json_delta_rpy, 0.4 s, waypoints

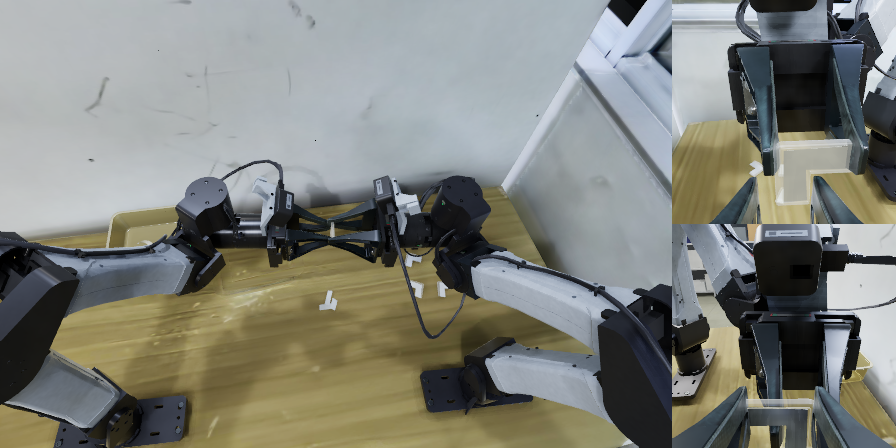R 215 -58 246, 5 100 -1, 100 -5 -3, 34. L 229 -41 224, -7 -100 -1, -100 7 3, 27. Camera -79 3 729, 54 -11 -84, -10 -99 6

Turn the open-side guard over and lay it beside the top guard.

{"right": {"position": {"x": 0.2, "y": -8.4, "z": 0.0}, "rotation": {"roll": -0.5, "pitch": -0.1, "yaw": -0.4}, "grip": 0.30}, "left": {"position": {"x": 0.1, "y": 10.3, "z": -1.3}, "rotation": {"roll": 0.0, "pitch": 0.0, "yaw": -0.2}}}
